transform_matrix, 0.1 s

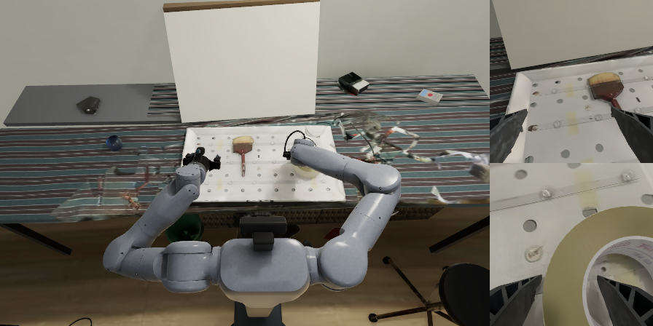R 548 -191 38, 45 -12 -89, -25 -97 0, 50. L 459 205 206, 82 -9 -56, -12 -99 -3, 78. Camera -164 27 1131, 54 2 -84, 0 -100 -3
right matrix: 0.857 -0.251 0.450 0.548 -0.221 -0.968 -0.118 -0.191 0.465 0.002 -0.885 0.038; gripper: 0.050
left matrix: 0.557 -0.124 0.821 0.459 -0.091 -0.992 -0.088 0.205 0.825 -0.026 -0.564 0.206; gripper: 0.078

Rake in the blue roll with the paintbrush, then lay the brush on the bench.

right matrix: 0.855 -0.257 0.450 0.549 -0.228 -0.966 -0.120 -0.191 0.465 0.000 -0.885 0.037; gripper: 0.053
